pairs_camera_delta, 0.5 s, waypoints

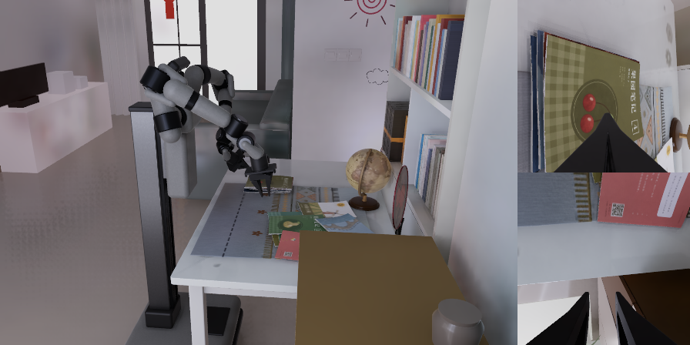R 22 70 1534, 18 93 32, 98 -14 -16, 21. L -53 -29 2223, 70 37 61, 66 -68 -33, 0. Camera 845, 0 -94 -34

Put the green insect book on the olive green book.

R: position x=+0 y=+0 z=+0 rotation rx=+0.1 ry=+0.0 rz=+0.0 grip=+2 | L: position x=+9 y=+10 z=-16 rotation rx=-10.9 ry=-22.1 rz=-6.2 grip=+3
